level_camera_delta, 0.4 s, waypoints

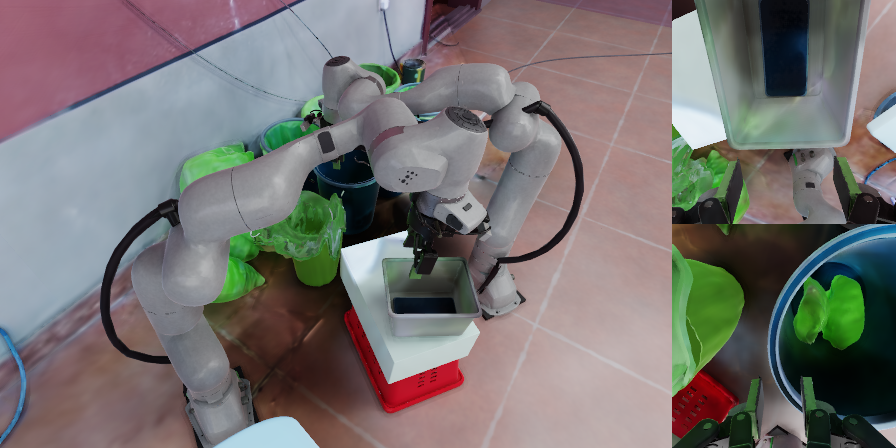R 4 865 1106, 0 100 -1, 34 1 94, 34. L 158 691 551, -10 99 0, 2 0 -100, 76. Camera 1236, 0 72 69, 100 0 0

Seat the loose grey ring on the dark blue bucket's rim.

R510459513498498499501 L500500500500500500499
